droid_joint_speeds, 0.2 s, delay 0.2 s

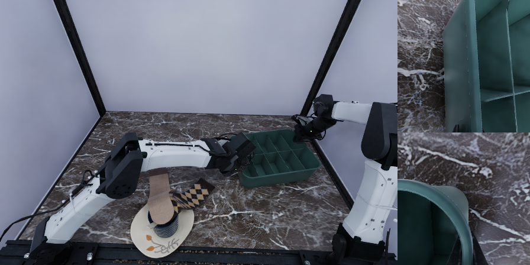R joints -5 115 86 -40 -12 -15, 464 -423 70, 38 17 -91, 18 -98 -11, 5. L joints -68 144 124 -30 -22 -75, 317 -147 67, 58 -39 -72, 13 -83 55, 16. Camera -171 -2 642, 76 2 -65, 3 -100 1

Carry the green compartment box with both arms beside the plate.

[0.12, -0.20, -0.17, -0.01, 0.04, 0.12, 1.00, -0.04, -0.10, 0.36, -0.53, -0.02, -0.05, 1.00]
